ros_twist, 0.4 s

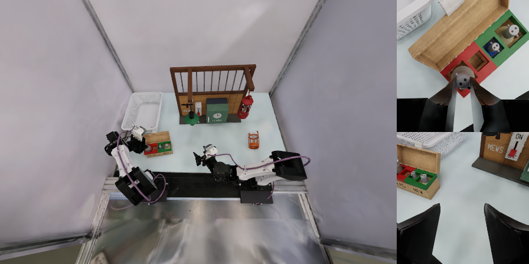R 150 20 191, 83 56 -2, 56 -83 -2, 62. L 210 360 130, 63 -38 -67, -52 -86 0, 19. Camera -180 7 961, 50 2 -86, 1 -100 -2

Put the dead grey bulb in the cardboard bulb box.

right_twist: {linear: {x: 0.000, y: 0.000, z: 0.000}, angular: {x: 0.00, y: 0.00, z: 0.00}}
right_gripper: {position: 0.063}
left_twist: {linear: {x: 0.001, y: 0.001, z: -0.027}, angular: {x: 0.00, y: 0.00, z: 0.00}}
left_gripper: {position: 0.000}
